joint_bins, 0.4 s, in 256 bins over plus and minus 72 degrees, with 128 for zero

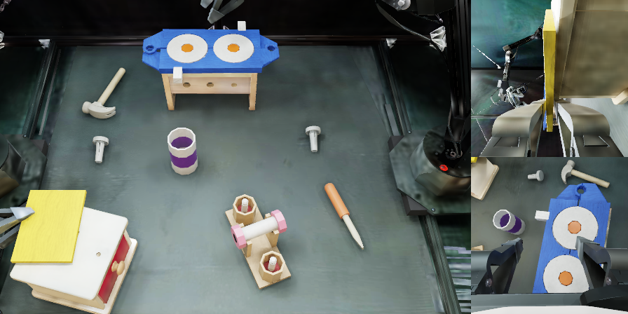R joints -41 27 -34 34 86 133, 246 15 257, -32 47 -83, 95 19 -25, 62. L joints -108 23 56 52 95 -82, -134 333 117, 34 -94 -1, -1 1 -100, 8. Camera -500 -11 857, 55 -3 -84, -2 -100 2

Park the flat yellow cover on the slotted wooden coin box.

126 116 145 122 128 122 152 128 128 128 128 128 128 0
